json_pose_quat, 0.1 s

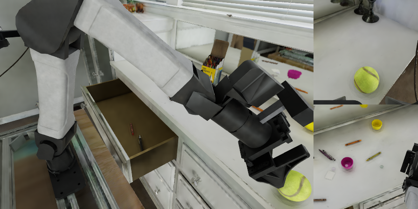R 370 -354 71, 55 -63 -55, -74 -67 2, 72. Camera 30 -409 400, 48 68 -56, 82 -58 0
{"arm": {"position": [0.370, -0.354, 0.071], "rotation": [0.201, 0.805, -0.355, 0.431], "gripper": 0.072}}

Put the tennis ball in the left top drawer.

{"arm": {"position": [0.376, -0.360, 0.086], "rotation": [0.205, 0.792, -0.360, 0.447], "gripper": 0.074}}
